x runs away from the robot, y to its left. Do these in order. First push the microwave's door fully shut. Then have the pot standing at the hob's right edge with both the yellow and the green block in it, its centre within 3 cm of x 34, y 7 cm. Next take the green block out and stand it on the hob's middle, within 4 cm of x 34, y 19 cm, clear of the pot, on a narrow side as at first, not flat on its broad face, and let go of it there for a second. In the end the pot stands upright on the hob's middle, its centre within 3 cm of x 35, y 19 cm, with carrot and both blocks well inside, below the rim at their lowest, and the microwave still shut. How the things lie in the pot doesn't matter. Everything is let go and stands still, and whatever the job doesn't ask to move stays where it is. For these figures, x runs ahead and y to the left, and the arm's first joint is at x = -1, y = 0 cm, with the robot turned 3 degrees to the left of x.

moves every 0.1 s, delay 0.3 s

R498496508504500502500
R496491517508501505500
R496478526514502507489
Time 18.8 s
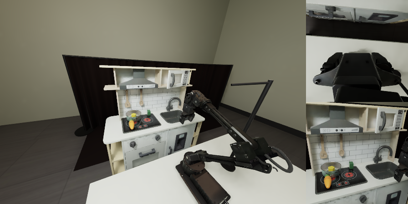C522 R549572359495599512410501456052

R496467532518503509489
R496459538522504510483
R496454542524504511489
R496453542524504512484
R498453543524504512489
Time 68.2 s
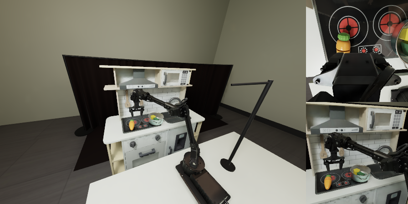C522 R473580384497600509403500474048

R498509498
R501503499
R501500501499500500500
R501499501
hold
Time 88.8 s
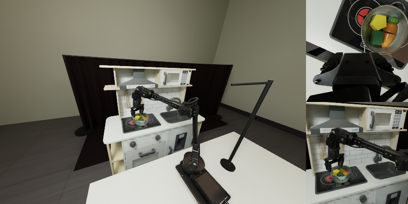C522 R478574376489599510432500427050

R500503499
R500503499
R499502499
hold
R499502500
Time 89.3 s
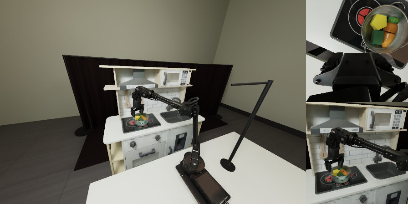C522 R478574376489599510432500427050

R499502499
R499503499
R500502499
R500502500
R499502500
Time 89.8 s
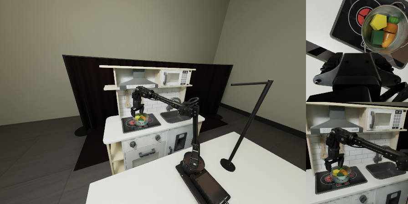C522 R478574376489599510432500427050

R499502499
R500502499
R500502500
R499502499
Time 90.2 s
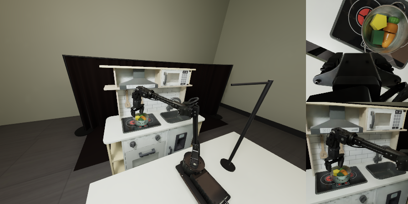C522 R478574376489599510432500427050

R499502499
R500502499
R500502500
R499502499
R499502499
R500503500
R500502499
R499502499
R499502499
R499502499
R500502499
R500502500
R499502499
R499502499
R500503500
R499503499
R499502499
R499502499
R499502499
done
